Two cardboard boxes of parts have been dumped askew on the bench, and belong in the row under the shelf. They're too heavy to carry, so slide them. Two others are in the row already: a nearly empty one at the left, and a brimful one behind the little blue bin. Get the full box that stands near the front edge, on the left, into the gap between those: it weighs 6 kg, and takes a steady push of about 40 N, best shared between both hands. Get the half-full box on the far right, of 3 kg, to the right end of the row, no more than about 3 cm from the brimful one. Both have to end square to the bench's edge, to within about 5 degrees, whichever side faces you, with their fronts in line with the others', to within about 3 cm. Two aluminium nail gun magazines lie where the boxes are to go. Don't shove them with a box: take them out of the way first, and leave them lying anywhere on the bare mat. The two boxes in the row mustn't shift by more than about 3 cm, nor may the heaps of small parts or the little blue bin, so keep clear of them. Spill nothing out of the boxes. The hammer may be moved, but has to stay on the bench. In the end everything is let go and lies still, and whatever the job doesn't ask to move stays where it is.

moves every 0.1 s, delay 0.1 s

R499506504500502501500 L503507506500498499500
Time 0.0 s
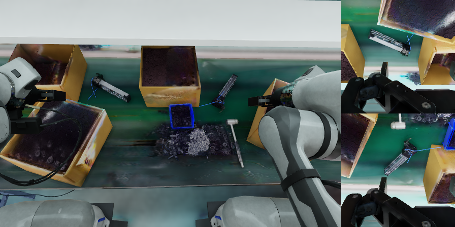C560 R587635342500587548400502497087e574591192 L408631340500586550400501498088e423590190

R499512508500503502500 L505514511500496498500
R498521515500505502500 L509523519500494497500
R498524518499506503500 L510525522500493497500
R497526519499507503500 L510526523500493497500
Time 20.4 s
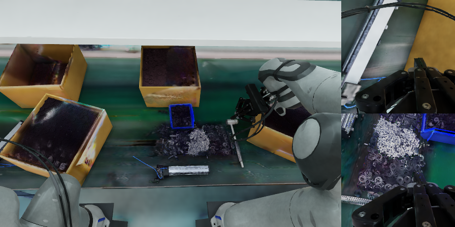C560 R583690356441580493475490596000e583566271 L321696332557581513581442513000e373583269

R528486494509496509500 L508499503502494493500
R528486493510496509500 L507499503503494493500
R528486491511496509500 L508499503503494493500
R528486490512496509500 L509499503502494493500
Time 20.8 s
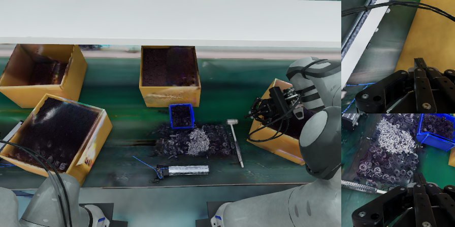C560 R596684354431572501472472592000e586566272 L325695333563575522573434517000e372583267

R526487488513497509500 L509499504502494494500
R526488486513497508500 L509499504503494494500
R526490483513498507500 L509500503503494493500
R525490484513498507500 L509500502503494493500
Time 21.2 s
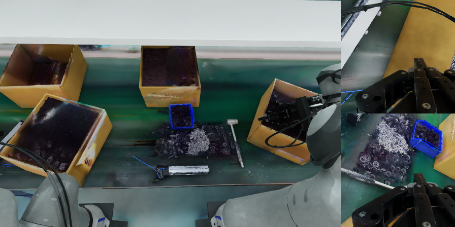C560 R607678348422562511473451583000e590567273 L328694335567567530564426520000e371584266

R525492482515498507500 L508500503503494494500
R525493480515499507500 L508500503503494494500
R524495478515500506500 L509500503503494494500
R523495478516500505500 L509500503503495493500
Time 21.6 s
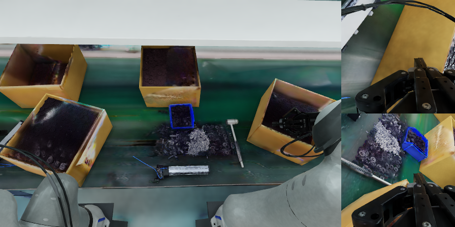C560 R618675340416550522478432569000e594569275 L331694336570559539555420522000e370584264

R522498477516501504500 L509501503503494493500
R522501477516501504500 L507502502503494494500
R521504476517502503500 L507502502503494494500
R521506476517503503500 L507501503503494494500
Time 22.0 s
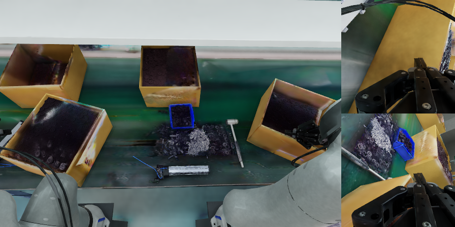C560 R628675330414538535483415550000e601572279 L335694337572551548546414523000e369584263

R519510476517505502500 L507501503503494494500
R518513477517507501500 L507502501503494494500
R516520482516508500500 L507502501503494494500
R514524485515509500500 L506502501503494494500
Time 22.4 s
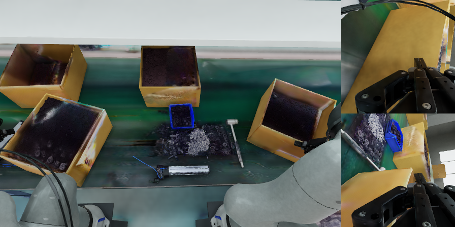C560 R637680320418525551489405529000e611579284 L338695338571542557535409523000e369585261

R510530493513511499500 L506502501504494494500
R508529499511511499500 L505502501504495494500
R503519502507507499500 L503502501502497496500
R502514506504505499500 L501501501501497497500
